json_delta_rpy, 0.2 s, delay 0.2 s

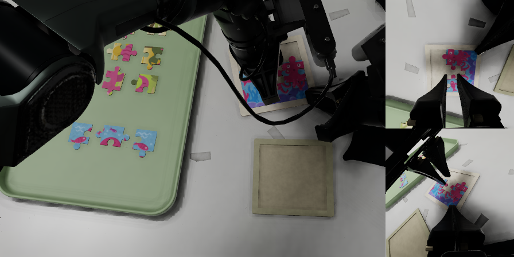R 321 -55 15, 35 75 -56, 70 -61 -37, 0. L 361 10 30, 7 -19 -98, -97 -25 -2, 17. Camera 1 0 709, 36 15 -92, 6 -99 -14

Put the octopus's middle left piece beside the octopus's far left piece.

{"left": {"position": {"x": -1.4, "y": 1.1, "z": -4.6}, "rotation": {"roll": 0.5, "pitch": 0.5, "yaw": 0.0}}}
